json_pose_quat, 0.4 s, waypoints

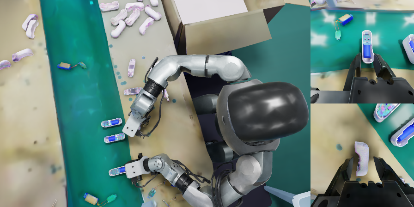R 314 -73 20, 11 15 -98, 76 -65 -1, 48. L 392 110 18, 82 5 -58, 8 -100 1, 25. Camera 266 48 864, -3 -21 -98, -99 16 0
{"right": {"position": [0.314, -0.073, 0.020], "rotation": [0.044, -0.903, -0.419, -0.081], "gripper": 0.048}, "left": {"position": [0.392, 0.110, 0.018], "rotation": [0.012, -0.887, -0.036, -0.461], "gripper": 0.025}}

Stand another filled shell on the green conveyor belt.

{"right": {"position": [0.313, -0.074, 0.016], "rotation": [0.040, -0.903, -0.420, -0.078], "gripper": 0.000}, "left": {"position": [0.390, 0.111, 0.010], "rotation": [0.015, -0.886, -0.030, -0.463], "gripper": 0.041}}
